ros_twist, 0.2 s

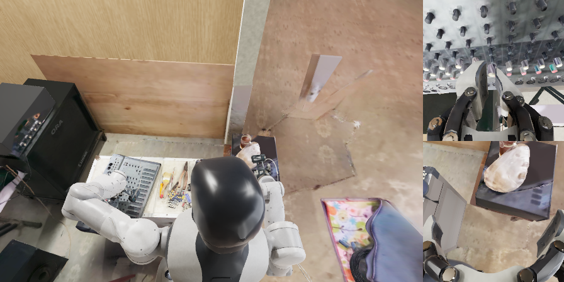R 458 -248 238, 81 10 -58, 13 -99 1, 126. L 356 548 79, 8 27 -96, -96 29 1, 8. Camera -177 42 1410, 57 -3 -82, -1 -100 3

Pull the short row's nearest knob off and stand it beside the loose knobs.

right_twist: {linear: {x: 0.000, y: 0.000, z: 0.000}, angular: {x: 0.00, y: 0.00, z: 0.00}}
right_gripper: {position: 0.126}
left_twist: {linear: {x: -0.065, y: -0.247, z: 0.030}, angular: {x: 0.01, y: -0.02, z: -0.22}}
left_gripper: {position: 0.000}
